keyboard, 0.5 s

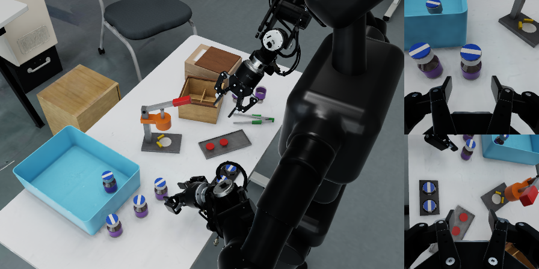R 73 845 860, -52 83 -20, -75 -33 57, 56. L -78 998 652, -59 64 49, 64 0 77, 61. Camera 1068, 1 75 66, 100 -1 0

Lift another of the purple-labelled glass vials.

L> a28 f29 w21
